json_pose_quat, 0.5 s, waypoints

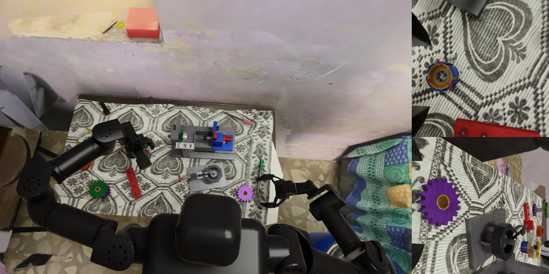R 219 -216 41, -10 86 -50, 99 11 0, 94. L 363 310 85, 0 0 -100, -52 85 0, 75. Camera 68 15 1243, 32 1 -95, 6 -100 1
{"right": {"position": [0.219, -0.216, 0.041], "rotation": [0.371, -0.576, -0.647, -0.333], "gripper": 0.094}, "left": {"position": [0.363, 0.310, 0.085], "rotation": [0.002, -0.270, 0.963, 0.002], "gripper": 0.075}}

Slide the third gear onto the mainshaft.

{"right": {"position": [0.213, -0.169, 0.017], "rotation": [0.375, -0.575, -0.646, -0.334]}}
